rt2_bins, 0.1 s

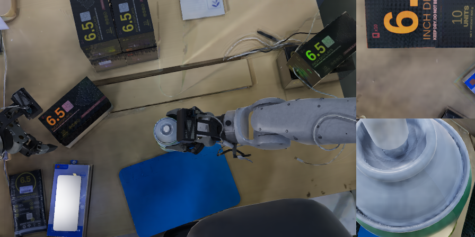R 374 61 197, 13 90 -43, 99 -16 -3, 70. L 439 385 140, 32 -45 -84, -82 -58 0, 118. Camera 204 64 1148, 21 -3 -98, -14 -99 0

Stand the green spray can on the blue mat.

0 110 127 128 128 128 133 149 128 128 128 128 128 128 3
